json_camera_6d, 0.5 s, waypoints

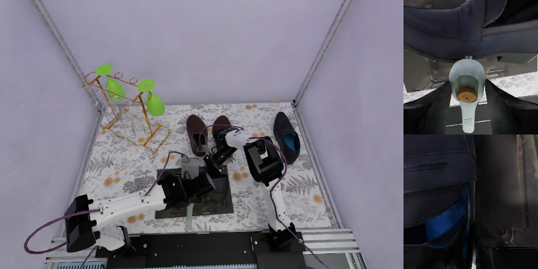R 31 206 989, -69 70 15, 15 -7 99, 9. L -43 226 848, 9 -1 100, 100 5 -8, 42. Camera 973, 0 -56 -83
{"right": {"position": [0.031, 0.206, 0.989], "rotation": [-0.703, -0.708, 0.060, 0.152, -0.067, 0.986], "gripper": 0.009}, "left": {"position": [-0.043, 0.226, 0.848], "rotation": [0.045, -0.999, -0.018, 0.995, 0.046, -0.085], "gripper": 0.042}}

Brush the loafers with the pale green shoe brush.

{"right": {"position": [0.037, 0.209, 0.990], "rotation": [-0.721, -0.689, 0.077, 0.175, -0.072, 0.982], "gripper": 0.000}, "left": {"position": [0.040, 0.231, 0.852], "rotation": [-0.069, -0.988, -0.140, 0.990, -0.050, -0.131], "gripper": 0.000}}
